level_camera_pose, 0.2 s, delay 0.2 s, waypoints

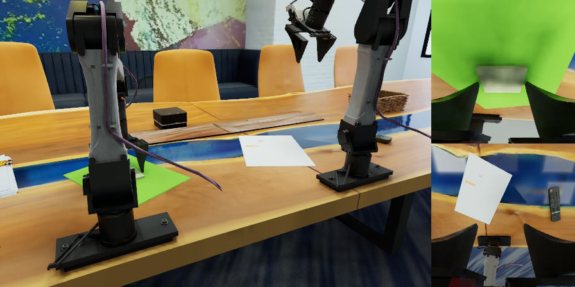R 303 55 993, -19 89 41, 90 -1 44, 87. L -253 347 746, -1 100 -1, 81 1 59, 87. Camera 363, 0 33 94, 100 0 0
R576514498481589541590499544087 L437587437499600499581501559087

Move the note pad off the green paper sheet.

L437587436500600499581501559085
